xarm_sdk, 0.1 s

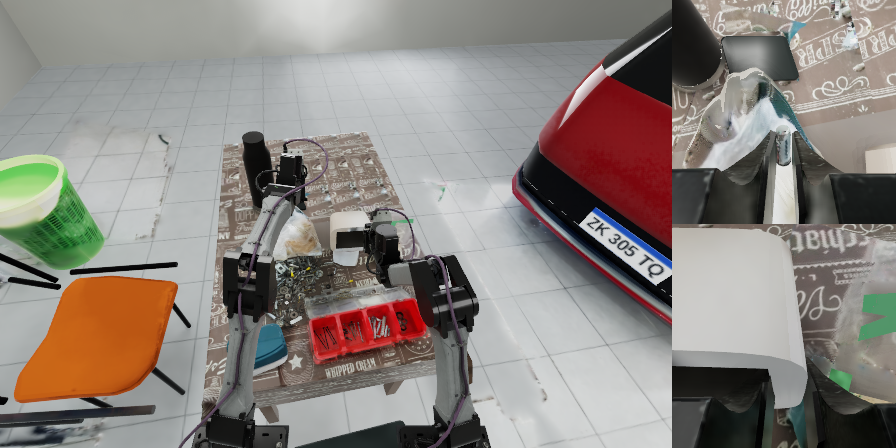R 580 -99 53, 95 13 -29, 14 -99 -1, 18. L 653 150 173, 84 1 -54, 2 -100 2, 11. Camera -92 46 867, 66 -3 -75, 0 -100 3
right.set_servo_cartesian([580.3, -99.1, 53.3, -177.7, -73.2, 5.7])
right.set_gripper_position(179)
left.set_servo_cartesian([652.7, 150.4, 172.7, 178.4, -57.2, 2.4])
left.set_gripper_position(104)

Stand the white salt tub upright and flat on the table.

right.set_servo_cartesian([580.0, -92.5, 74.3, -178.5, -72.9, 6.5])
right.set_gripper_position(0)
left.set_servo_cartesian([652.7, 150.4, 172.4, 178.4, -57.2, 2.5])
left.set_gripper_position(0)
